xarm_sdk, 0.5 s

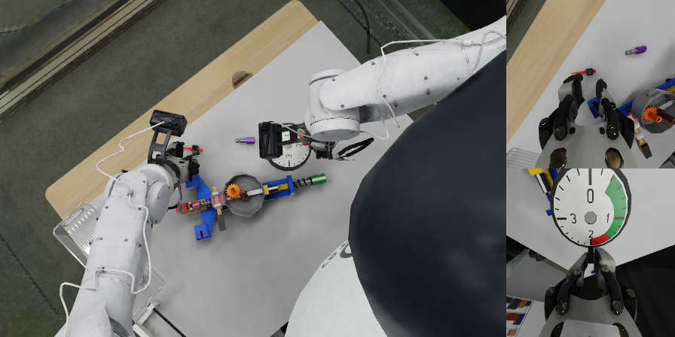R 284 -166 135, -1 -1 -100, 80 -60 0, 10. L 455 57 50, 24 -51 -83, -79 -60 15, 22. Camera 189 84 1082, 14 -12 -98, -63 -78 0
right.set_servo_cartesian([284.4, -165.8, 135.4, -180.0, 0.8, 53.5])
right.set_gripper_position(72)
left.set_servo_cartesian([454.9, 57.3, 49.5, 170.0, -33.0, -47.3])
left.set_gripper_position(159)

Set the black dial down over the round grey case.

right.set_servo_cartesian([274.4, -98.3, 154.6, -180.0, 0.2, 47.8])
right.set_gripper_position(0)
left.set_servo_cartesian([454.9, 57.4, 49.4, 170.0, -33.0, -47.2])
left.set_gripper_position(152)
